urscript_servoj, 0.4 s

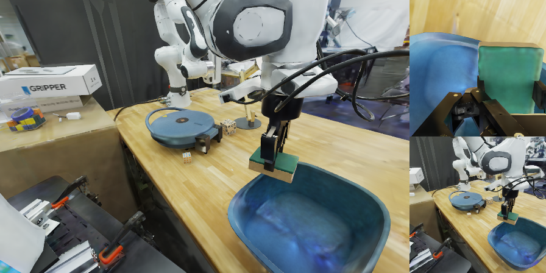R joints -7 22 -31 -126 19 144 39, 432 -349 161, -1 0 -100, 100 -3 -1, 56. Camera 65 -417 423, 72 51 -48, 55 -84 -6
servoj([-0.1246, 0.3919, -0.5450, -2.1920, 0.3268, 2.5111, 0.6770])
rq_move(93)

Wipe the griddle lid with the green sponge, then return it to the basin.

servoj([-0.2596, 0.4662, -0.5279, -2.1440, 0.3988, 2.5218, 0.5070])
rq_move(139)
